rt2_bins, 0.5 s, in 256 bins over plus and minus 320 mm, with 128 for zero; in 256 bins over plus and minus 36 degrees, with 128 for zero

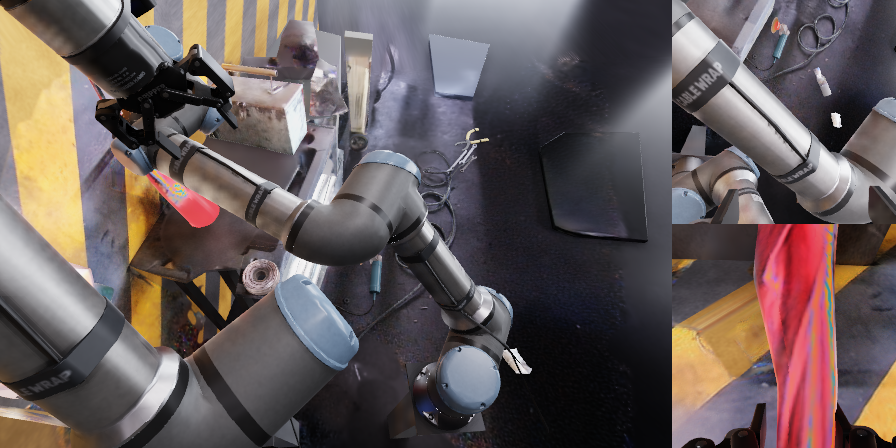R 563 481 1286, 18 63 -76, -97 24 -4, 46. L 241 163 1530, 11 -33 -94, 19 -92 34, 87. Camera -126 5 1850, 57 -2 -82, -6 -100 -2

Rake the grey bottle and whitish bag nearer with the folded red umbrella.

0 128 128 128 128 128 128 237 128 128 128 128 128 128 2
